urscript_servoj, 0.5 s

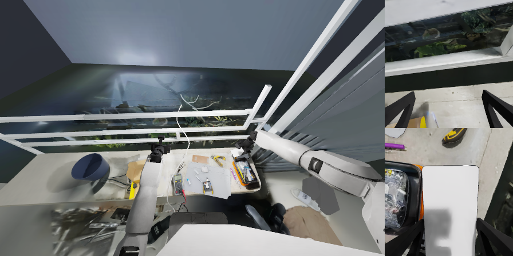R joints -53 -44 87 53 -2 15 59, 593 -351 80, -11 27 -96, 95 32 -2, 68. L joints -7 9 0 -97 0 39 0, 589 290 182, 78 8 -62, -2 -99 -15, 89. Torso joints -310. Base. Camera 161 61 918, 63 0 -77, 0 -100 1
servoj([-0.9168, -0.7663, 1.5182, 0.9288, -0.0265, 0.2596, 1.0244]) # right
rq_move(63) # right
servoj([-0.1173, 0.1594, -0.0043, -1.6980, 0.0003, 0.6891, 0.0007]) # left
rq_move(2) # left
set_torso([-0.310])
set_base([0.000, 0.000, 0.0000])

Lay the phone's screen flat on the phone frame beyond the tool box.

servoj([-0.9141, -0.7352, 1.5211, 0.8935, -0.0249, 0.2660, 1.0199]) # right
rq_move(72) # right
